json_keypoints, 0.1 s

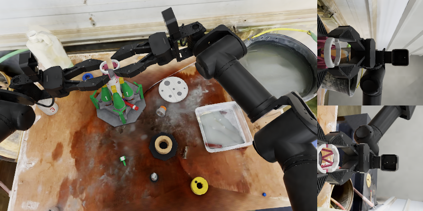R 552 97 240, -18 95 -25, 98 18 -1, 45. L 544 135 226, 19 -98 2, -98 -19 2, 46. Camera 155 -5 761, 44 -3 -90, -7 -100 0
{"right": {"points": [573.0, -17.5, 270.3, 519.5, 90.8, 240.7, 583.8, 102.6, 240.1]}, "left": {"points": [521.3, 253.1, 223.8, 511.6, 129.1, 226.6, 576.0, 141.3, 225.3]}}

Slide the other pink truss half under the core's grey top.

{"right": {"points": [572.7, -17.4, 269.9, 541.3, 94.8, 239.5, 561.0, 98.4, 239.2]}, "left": {"points": [521.4, 253.0, 223.8, 534.1, 133.3, 226.3, 553.7, 137.0, 225.9]}}
